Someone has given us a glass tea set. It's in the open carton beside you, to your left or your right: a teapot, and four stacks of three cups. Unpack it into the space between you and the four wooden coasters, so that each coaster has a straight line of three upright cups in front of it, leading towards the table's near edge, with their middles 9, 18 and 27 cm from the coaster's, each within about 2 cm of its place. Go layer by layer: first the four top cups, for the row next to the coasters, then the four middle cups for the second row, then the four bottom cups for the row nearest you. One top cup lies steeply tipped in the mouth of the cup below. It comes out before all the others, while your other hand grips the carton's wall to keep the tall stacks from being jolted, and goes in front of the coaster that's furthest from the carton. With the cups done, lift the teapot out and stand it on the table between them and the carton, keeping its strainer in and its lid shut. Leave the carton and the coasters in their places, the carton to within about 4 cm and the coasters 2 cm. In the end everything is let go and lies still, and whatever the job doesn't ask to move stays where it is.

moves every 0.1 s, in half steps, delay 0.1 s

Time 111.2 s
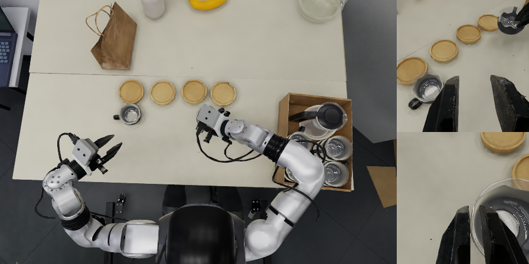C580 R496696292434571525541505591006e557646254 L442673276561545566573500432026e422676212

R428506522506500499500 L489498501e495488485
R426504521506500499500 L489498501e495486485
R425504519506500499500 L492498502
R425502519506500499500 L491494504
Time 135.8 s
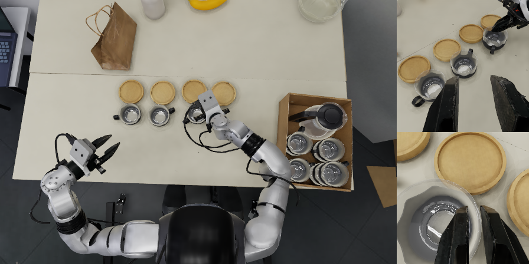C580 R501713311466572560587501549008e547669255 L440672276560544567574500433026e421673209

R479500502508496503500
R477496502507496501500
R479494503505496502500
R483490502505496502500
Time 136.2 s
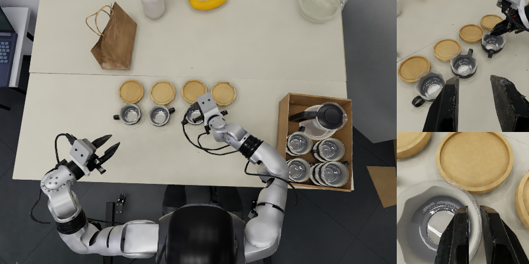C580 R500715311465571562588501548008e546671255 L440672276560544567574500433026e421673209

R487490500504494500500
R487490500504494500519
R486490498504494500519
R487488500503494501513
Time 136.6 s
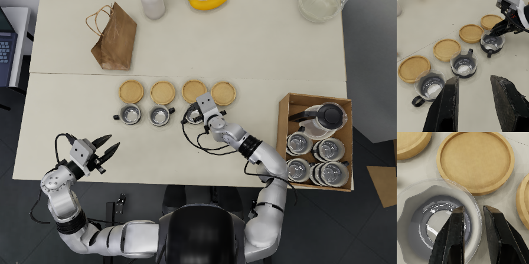C580 R500715311465570562588501548018e546671255 L440672276560544567574500433026e421673209

R487488500503494501500
R487488500504496500500
R485486501505496502500
R485486501505496502500
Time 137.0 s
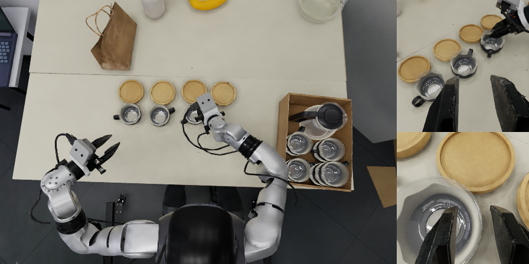C580 R500716311465571562588501548025e546671255 L440672276560544567574500433026e421673209

R484462499505494502500
R484438499504492500500
R498422492500484496500
R513422485498476492500
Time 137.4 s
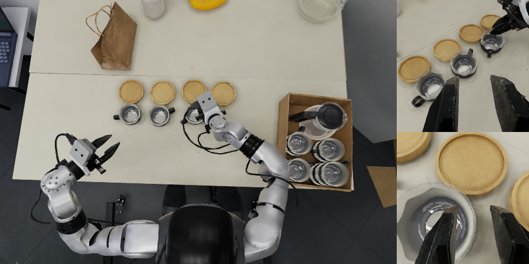C580 R501711312466571562587499549025e548669255 L440672276560544567574500433026e421673209

R535438476498472487500
R540452467496468487500
R545464465496468487500
R550472465497468486500
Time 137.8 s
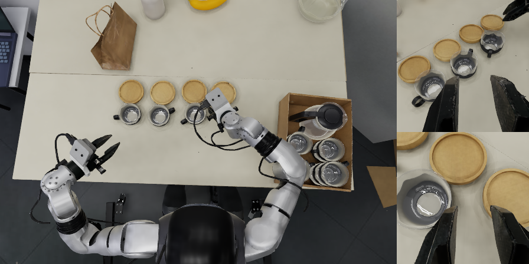C580 R510702309465576555581495559025e555660254 L440672276560544567574500433026e421673209

R556478464498468483500
R559478465498468483500
R557478466498470483500
R554480465496470482500
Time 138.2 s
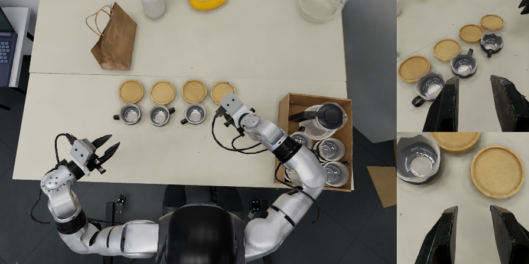C580 R522699303464581546570491571025e564654249 L440672276560544567574500433026e421673209

R559480465498470481500
R556480464496470482500
R558480463498470481500
R559480465498472481500
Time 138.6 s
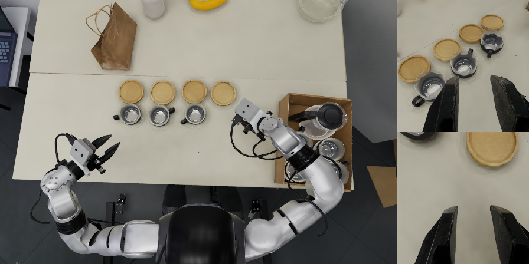C580 R535697296466586538558488580025e569648242 L440672276560544567574500433026e421673209

R560482464497472479500
R559484465495470480500
R560484464497472479500
R560484464497472479500
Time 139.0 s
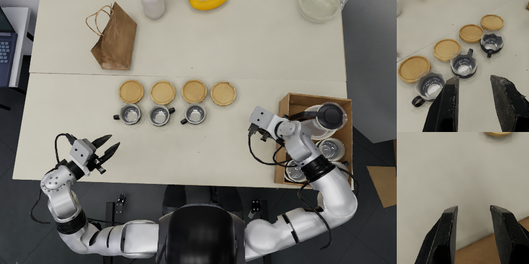C580 R547694290471591530546486588025e573643235 L440672276560544567574500433026e421673209

R559484462496472478500
R558486463496470478500
R559486462496470478500
R562486463496470478500
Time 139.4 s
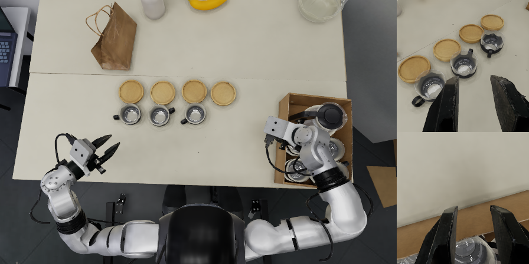C580 R558691283478595523531485594025e575641227 L440672276560544567574500433026e421673209

R562486463496470478500
R564488462494472478500
R564488462494472478500
R564486462491472478500
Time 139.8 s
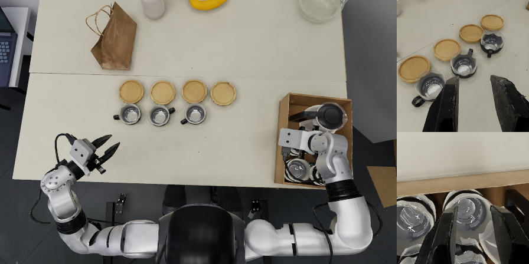C580 R570689276487598517515485598025e576639221 L440672276560544567574500433026e421673209

R564484462491472478500
R564482462489472478500
R566482461490474480500
R560482464489476481500
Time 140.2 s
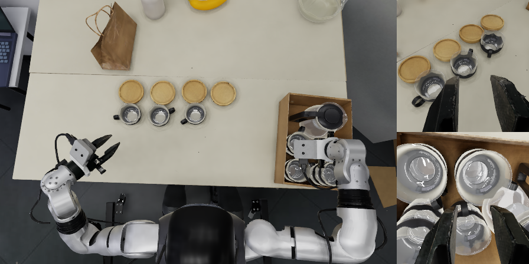C580 R581686269497599511498489599025e576638217 L440672276560544567574500433026e421673209

R543488475491482486500
R537490480492484488500
R531492482495486489500
R531492482495486489500
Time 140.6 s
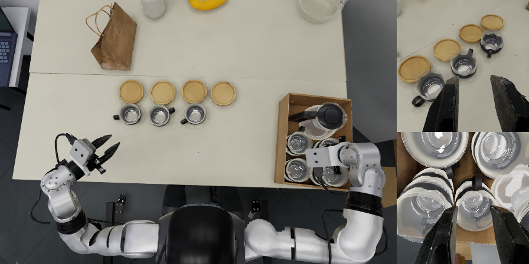C580 R589684265504600506487494599025e576638216 L440672276560544567574500433026e421673209

R525494483493488490500
R521494488494490492500
R515500490495490494500
R513504494496488493500
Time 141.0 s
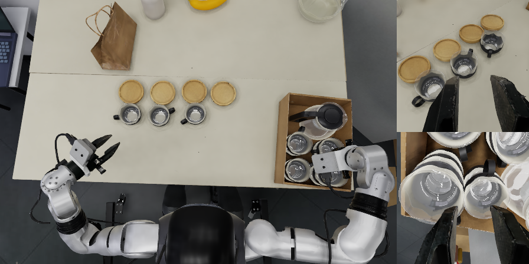C580 R594683262509600503482498598025e576638216 L440672276560544567574500433026e421673209

R513506494496488491500
R513508494496488491500
R511508495495490494500
R505506497496494497500
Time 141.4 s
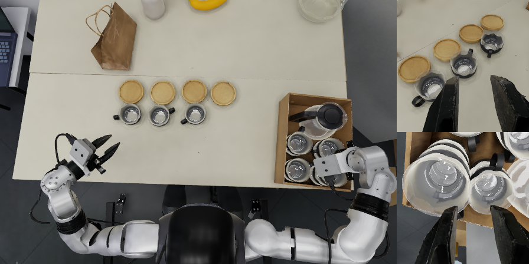C580 R596683261513599502476502597025e576638216 L440672276560544567574500433026e421673209

hold
hold
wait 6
R500518500
R500536500
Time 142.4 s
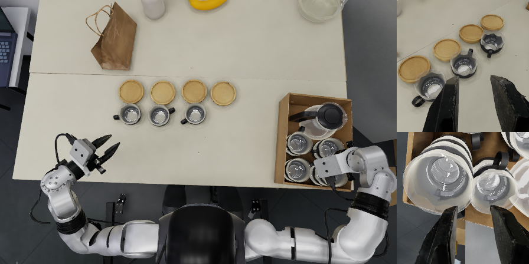C580 R596684260514599501474503597025e576638216 L440672276560544567574500433026e421673209

R499544498
R500540500
R500534500
R500528500
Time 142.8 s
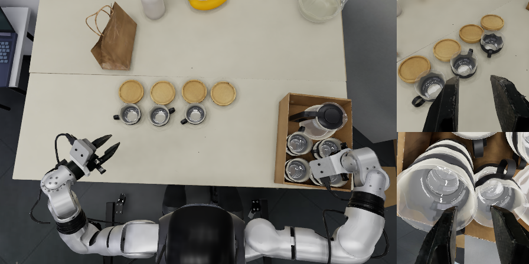C580 R596691260514599501473503596025e577639217 L440672276560544567574500433026e421673209

R501518502
R501512502
R500504500500498500494
R502502499500500500494
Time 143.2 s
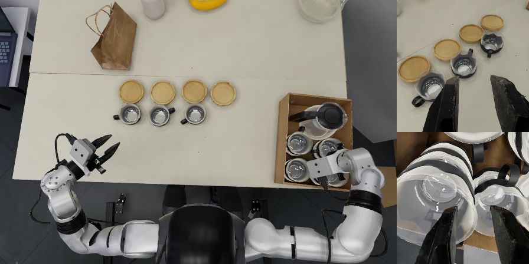C580 R596694260513599501473503596025e577639217 L440672276560544567574500433026e421673209

R502500499500500500488
R502500499502500499488
R502498499501500497490
R504498498499500498493
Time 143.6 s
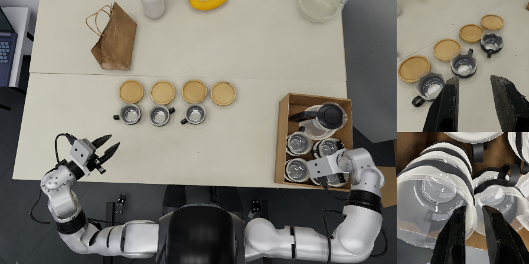C580 R596695260514599501472503596009e577639217 L440672276560544567574500433026e421673209

R504498498500502500495
R504498498500502500495
hold
hold
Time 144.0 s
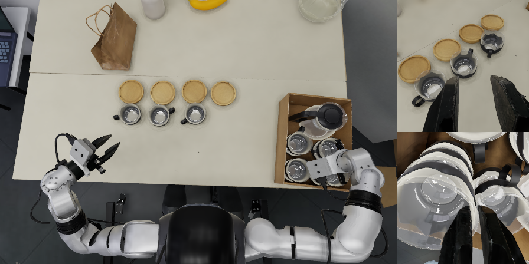C580 R596695260514599501472503596004e577639217 L440672276560544567574500433026e421673209

R502478499500500500504
R500456500
R482442518504486500500
R466442530505472502500
R447460541505462502500
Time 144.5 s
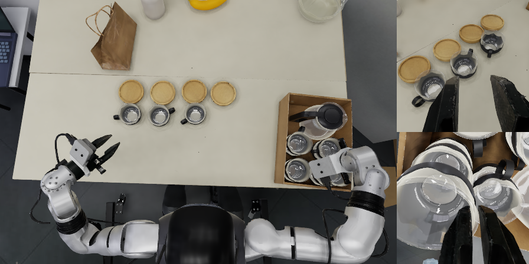C580 R595688261515599501468504595004e577639217 L440672276560544567574500433026e421673209

R434476548505458502500
R428488548505458502500
R430490548506458499500
R429490546505460497500
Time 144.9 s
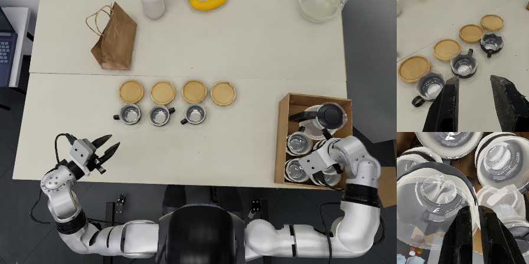C580 R584685269512599506446501584004e576639221 L440672276560544567574500433026e421673209

R429490546505460497500
R428488544504462500500
R430486543504462500500
R426486540504462498500
